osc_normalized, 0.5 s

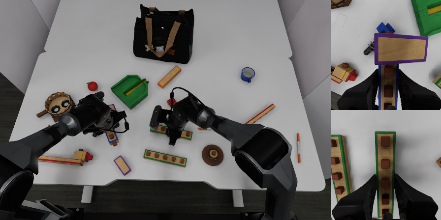R 308 -24 45, 4 17 -98, 98 -20 1, 31. L 295 200 104, 17 8 -98, 45 -90 0, 31. Camera -3 -9 848, 44 1 -90, 3 -100 0

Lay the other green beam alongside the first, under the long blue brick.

[0.004, -0.001, -0.088, 0.000, 0.000, 0.000, 1.00, 0.000, 0.000, 0.000, 0.000, 0.000, 0.000, 1.00]
